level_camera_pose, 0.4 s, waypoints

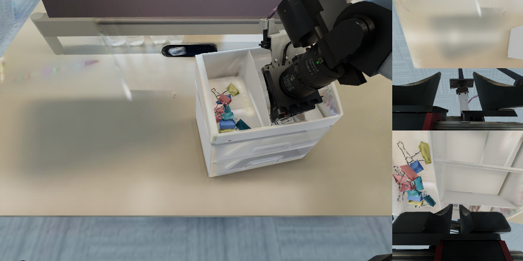R 172 371 265, -9 92 38, 96 -2 28, 17. L -358 238 214, 1 88 47, 100 -1 0, 87. Camera 550, 0 85 52, 100 0 0
R543593316491592538596498528017 L411559303501588547600499500087

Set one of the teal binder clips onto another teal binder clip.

R543583313487590542596501528015
